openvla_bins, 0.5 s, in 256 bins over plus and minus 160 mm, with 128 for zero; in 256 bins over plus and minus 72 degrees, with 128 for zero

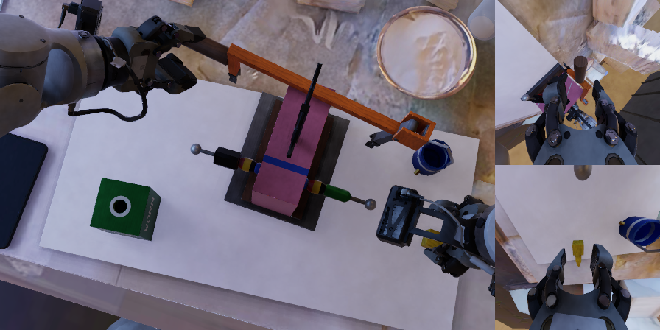R 262 97 795, -19 11 97, 35 -92 18, 47. L -75 -149 756, 70 -22 68, 32 -76 -57, 43. Camera 864, 0 -20 -98

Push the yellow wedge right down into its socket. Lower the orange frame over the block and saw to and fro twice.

129 133 149 128 128 128 102 144 123 143 128 128 128 93
